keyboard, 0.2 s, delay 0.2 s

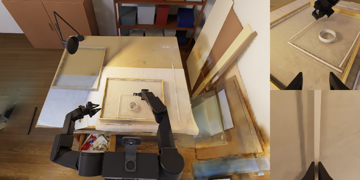R 101 1304 767, 3 85 52, 4 -52 85, 4. L -287 1144 552, 80 35 49, 52 0 -85, 33. Camera 1330, 0 85 53, 100 -1 0

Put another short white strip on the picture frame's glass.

R> z16 L> z2
